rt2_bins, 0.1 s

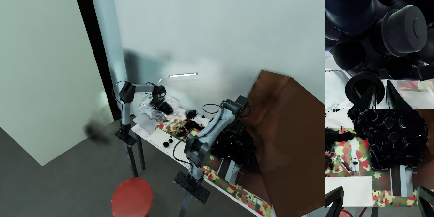R 279 -351 326, 49 1 -87, 1 -100 -1, 98. L 363 260 126, 15 2 -99, 11 -99 0, 15. Camera -382 -388 881, 63 49 -61, 62 -79 0

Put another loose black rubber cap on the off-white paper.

0 128 128 128 128 128 128 0 128 128 128 128 128 128 235
